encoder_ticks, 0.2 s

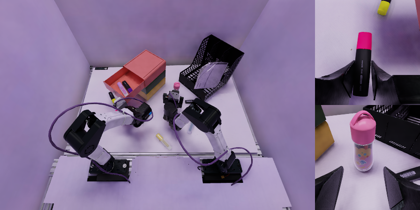R joints 46 129 53 75 63 0, 423 -74 72, 96 -27 0, -27 -96 1, 71. L joints -39 92 46 -41 -63 -86, 281 254 77, 58 69 -44, 76 -65 -1, 27. Camera -127 20 854, 52 2 -85, 0 -100 -2
2577,3514,2656,2897,2761,2053,71,1604,3089,2572,1582,1326,1071,27

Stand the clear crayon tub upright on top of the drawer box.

2543,3534,2691,2885,2724,2053,72,1604,2987,2588,1523,1373,1127,0
